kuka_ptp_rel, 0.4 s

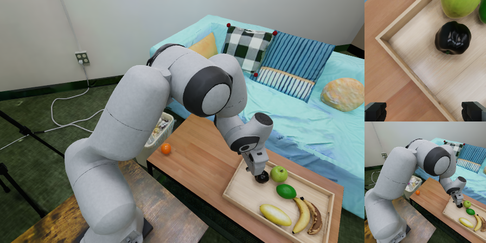R joints -12 38 -7 -120 14 157 50, 536 -194 129, 1 2 -100, -58 -82 -2, 78. Camera -42 -296 901, 53 45 -72, 66 -75 2

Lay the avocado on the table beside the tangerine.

PTP_REL {A1 -4.31, A2 5.55, A3 -0.13, A4 10.34, A5 -0.26, A6 -4.48, A7 -2.40}
